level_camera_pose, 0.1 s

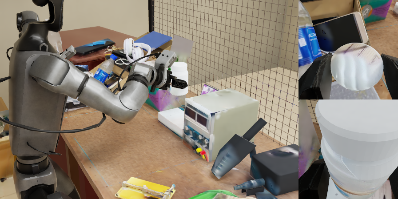R 94 391 1102, 69 38 62, 67 0 -74, 58. L -238 431 1302, 92 34 17, 18 0 -98, 51. Camera 555, 0 38 93, 100 0 0
R524598525569538562567500426058 L441608575592534517518500402051

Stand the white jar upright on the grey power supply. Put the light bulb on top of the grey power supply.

R527589523570539560565500424047 L442607573593534516517499401039
